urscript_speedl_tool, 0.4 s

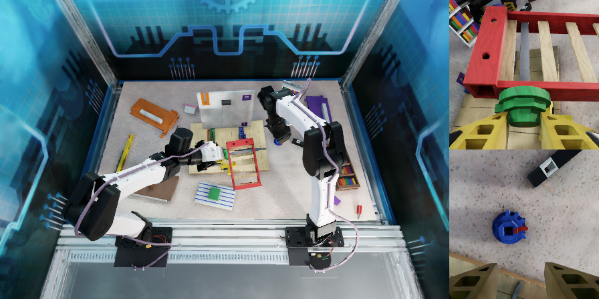R 206 858 536, 25 97 7, 43 -4 -90, 32. L -32 807 420, 82 49 30, 16 31 -94, 21. Camera 942, -2 88 48, 100 2 0

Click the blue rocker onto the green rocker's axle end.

speedl(in_tool([0.002, 0.002, 0.072, 0.00, 0.01, 0.01]), a=5) # right
rq_move(164) # right
speedl(in_tool([0.000, 0.000, 0.000, 0.00, 0.00, 0.00]), a=5) # left
rq_move(255) # left
